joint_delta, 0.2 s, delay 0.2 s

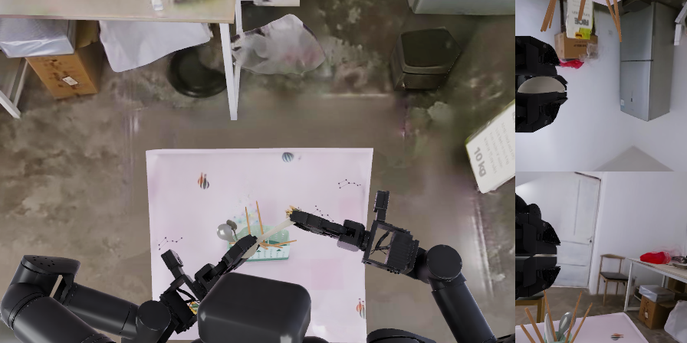R joints 8 -51 -1 -118 -133 48 -2, 364 -86 366, 36 93 -8, 10 -12 -99, 3. L joints 105 123 39 -140 148 -48 -52, 317 17 328, 64 -75 17, -11 14 98, 20. Camera 0 -6 1359, 44 1 -90, 0 -100 -1

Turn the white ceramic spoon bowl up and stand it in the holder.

R500500500500500500500521 L500500500500500499500480
